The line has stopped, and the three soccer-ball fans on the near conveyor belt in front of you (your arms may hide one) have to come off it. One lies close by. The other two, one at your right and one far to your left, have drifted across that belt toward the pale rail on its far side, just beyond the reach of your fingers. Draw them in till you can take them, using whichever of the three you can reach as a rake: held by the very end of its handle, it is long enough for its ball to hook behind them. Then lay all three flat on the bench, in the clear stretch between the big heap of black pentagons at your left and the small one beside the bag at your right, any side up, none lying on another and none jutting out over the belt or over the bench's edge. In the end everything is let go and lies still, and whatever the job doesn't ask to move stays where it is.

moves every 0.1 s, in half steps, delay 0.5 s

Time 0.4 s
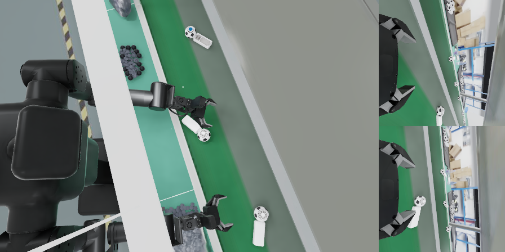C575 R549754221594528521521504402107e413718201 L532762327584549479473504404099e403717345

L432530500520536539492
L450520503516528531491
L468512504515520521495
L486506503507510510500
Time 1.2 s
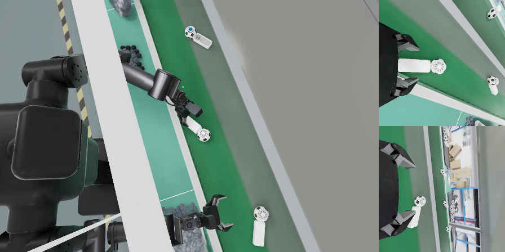C575 R549754221594528521521504402107e413718201 L504776327533589469432500427074e412705368

hold
hold
L506522492504500502500
L511546487506500504500
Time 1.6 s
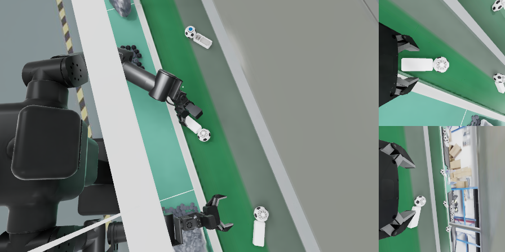C575 R549754221594528521521504402107e413718201 L504776327531590469431500428073e414704369

L515562475506500506500
L519568475508500506500
L519554477
L515540481
L508520492500498500460
L502506496500500500460
L504498498500500500464
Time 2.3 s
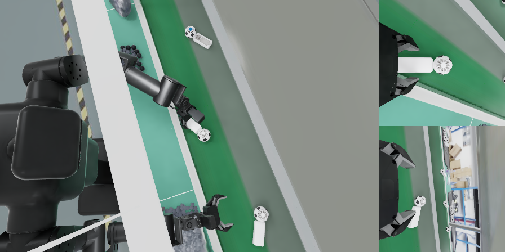C575 R549754221594528521521504402107e413718201 L506787325527593474431500428073e418706364

L502500498500500500479
L502498500500500500479
L500498498500500500479
hold
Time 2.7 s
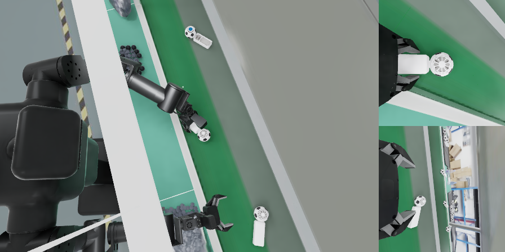C575 R549754221594528521521504402107e413718201 L507793322527593474431500428048e422708359

hold
hold
hold
L502478500
L502454500
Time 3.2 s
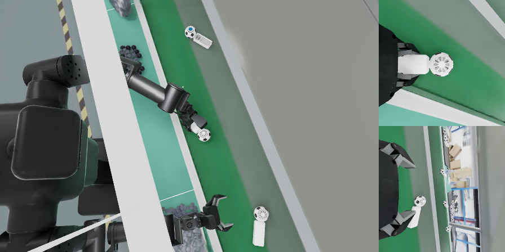C575 R549754221594528521521504402107e413718201 L508792323527593475431500428048e422707360

L496418504500496498490
L488394507500492498490
L437422511500468498490
L389462516500446498490
L343502506494436504490
L337514505494434504490
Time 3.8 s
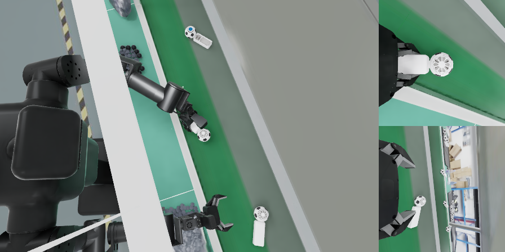C575 R549754221594528521521504402107e413718201 L507784322526593475432500427048e419708360

L339518510494432504490
L339518508494432504490
L380540506496452506490
L416564502496470506490
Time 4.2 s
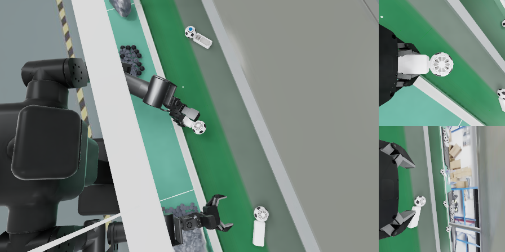C575 R549754221594528521521504402107e413718201 L491772325536592486458503409048e401712353

L460560504500486504490
L476550501500494504490e485492521
L494526502e496498532
L493512514
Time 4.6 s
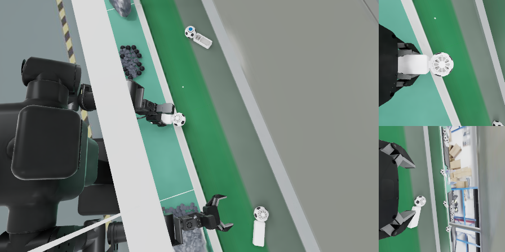C575 R549754221594528521521504402107e413718201 L464776327539592500499500400048e373714331

L496504506
L498502504
L498502504
L496502504
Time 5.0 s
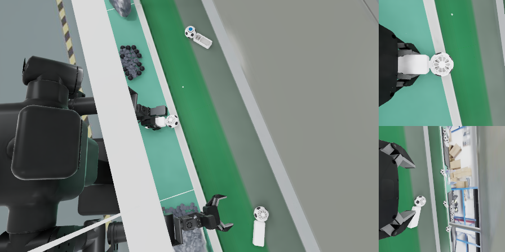C575 R549754221594528521521504402107e413718201 L460785327538593501505499400048e365712326

L498502502
hold
hold
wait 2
L500500500500500500522
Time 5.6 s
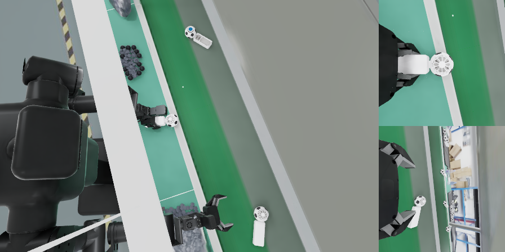C575 R549754221594528521521504402107e413718201 L459785328537593502505500400048e365711328

L500500500500500500522
L500500500500500500518
L500500500500500500506
hold
hold
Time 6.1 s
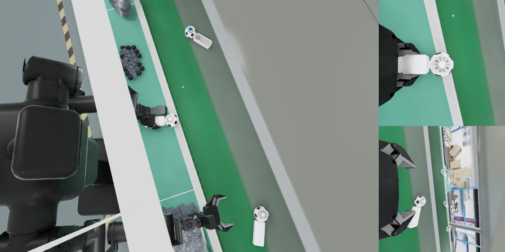C575 R549754221594528521521504402107e413718201 L459785328537593502505500400050e365711328

hold
L490496499501500482500
L482494499502500462500
L450502493503502452500e384408542
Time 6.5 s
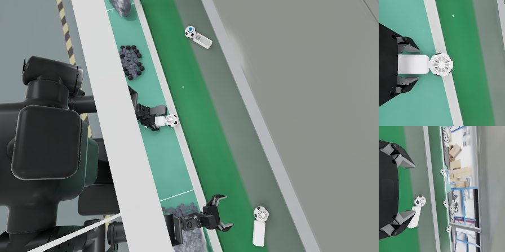C575 R549754221594528521521504402107e413718201 L459785328537593502505500400068e363710328

L436508491503504448500e403408547
L432514492503504440500e434430537
L432516490503502434500e471466516
L435516489503502436500e502500508
L439514489501502438500
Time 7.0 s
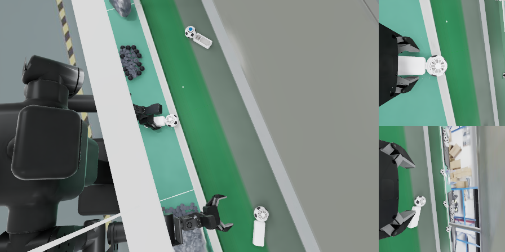C575 R549754221594528521521504402107e413718201 L461782328560580504506500400069e354704330

L454512490500502458460
L475510489499502480460e522520503
L493508490500502496468e511508515
L500504492500504500479
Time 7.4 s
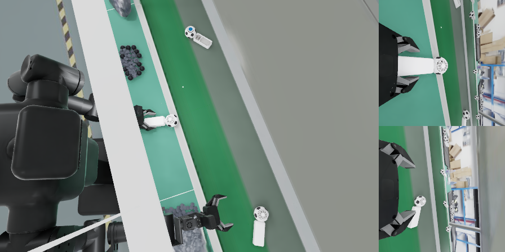C575 R549754221594528521521504402107e413718201 L454783328584554506506501400069e346696334

L498504494500502502479
L498504494500500502479
L498504494
L496504494
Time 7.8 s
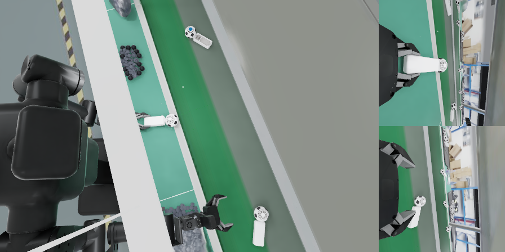C575 R549754221594528521521504402107e413718201 L448784328593537505506500400049e348699334

L496504494
L498504496
L498504496
L496504496
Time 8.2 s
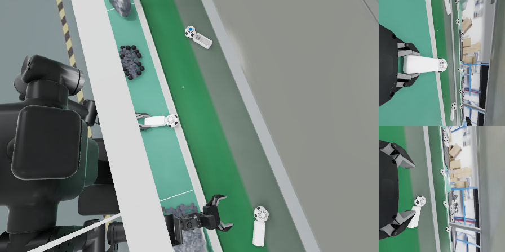C575 R549754221594528521521504402107e413718201 L449784328593537505505501400049e348698335

L496504496
L498504496
L500482500
L502462504
L515428527494496498490e477460557
L527406550488490493490e478454571
L548422577475482489490
L561452603461468486490
L576464624459462482490
L584462625457462480490
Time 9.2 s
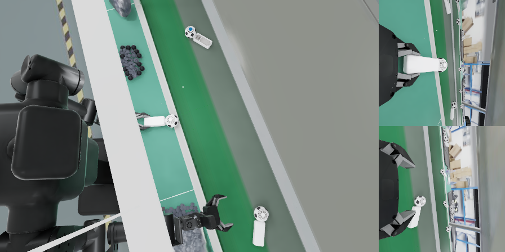C575 R549754221594528521521504402107e413718201 L449778330592539507508498400048e346695338

L585464627457462480490
L584464625459462480490
L586462625459460480490
L585462627457460480490e557534523
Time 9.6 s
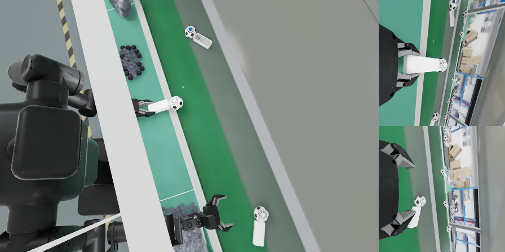C575 R549754221594528521521504402107e413718201 L459769348592536516527472408048e347694346

L585460629457460480490e563536523
L583462629459462480490
L583462631459460480490
L581462632457458482490
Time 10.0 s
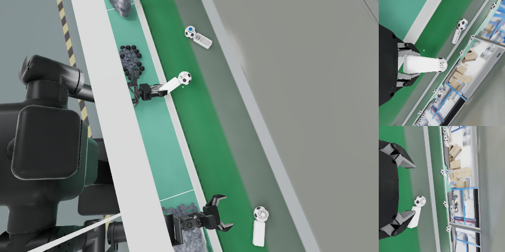C575 R549754221594528521521504402107e413718201 L473765373589534531546441433048e355700348

L583460631457458480490
L583458631457460480490
L583460631457460480490
L583456635457458480490
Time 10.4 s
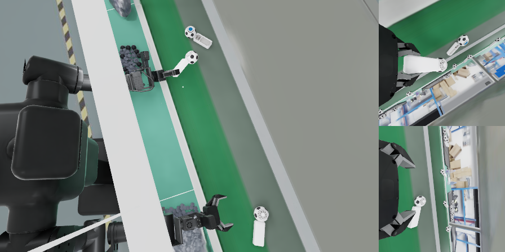C575 R549754221594528521521504402107e413718201 L488762398582537544552420471048e368707351

L583456633457458480490
L585454635457458480490
L570458610465466484490
L556460583475474487490
